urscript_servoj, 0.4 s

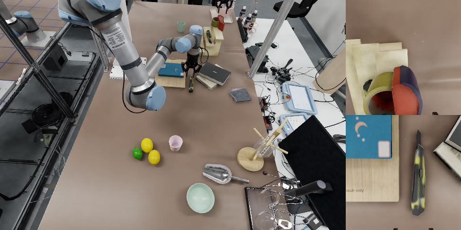R joints 40 -53 101 -107 113 -32, 482 -200 144, 0 -11 -99, 100 -1 0, 43. L joints -77 -128 -69 -103 -152 -123, 737 441 276, 0 -34 -94, 100 0 0, 62. Camera 388 -1142 997, -1 57 -82, 100 6 3
servoj([0.6942, -0.9282, 1.7646, -1.8599, 1.9761, -0.5651]) # right
rq_move(131) # right
servoj([-1.3391, -2.2409, -1.1995, -1.7930, -2.6451, -2.1383]) # left
rq_move(75) # left

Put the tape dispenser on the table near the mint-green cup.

servoj([-1.2918, -2.2393, -1.1488, -1.9075, -2.6190, -2.2110]) # left
rq_move(74) # left
